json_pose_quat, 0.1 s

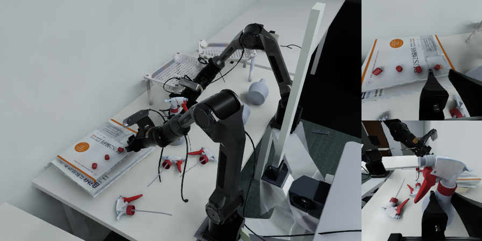R 341 -1 120, 5 96 -28, 100 -5 1, 35. L 383 187 114, 77 -19 -61, -24 -97 0, 38. Camera -174 795 834, 41 -67 -62, -85 -52 0
{"right": {"position": [0.341, -0.001, 0.120], "rotation": [0.408, -0.578, -0.554, -0.439], "gripper": 0.035}, "left": {"position": [0.383, 0.187, 0.114], "rotation": [0.052, 0.889, -0.109, 0.441], "gripper": 0.038}}

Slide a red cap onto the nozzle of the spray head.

{"right": {"rotation": [0.408, -0.578, -0.554, -0.438], "gripper": 0.000}, "left": {"position": [0.383, 0.187, 0.115], "gripper": 0.037}}
